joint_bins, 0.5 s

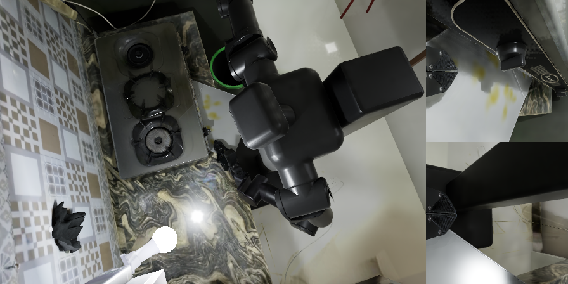R joints 30 -77 63 -93 12 -26 -6, -107 -255 14, -3 66 -75, 100 1 -3, 0. L joints 19 22 -42 -94 -17 -4 -26, 149 -118 22, 20 -85 -49, -98 -20 -3, 0. Camera 256 168 1394, -7 -21 -97, -96 30 0

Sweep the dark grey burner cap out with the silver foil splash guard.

122 126 125 145 123 107 134 0 129 129 128 129 128 126 129 0
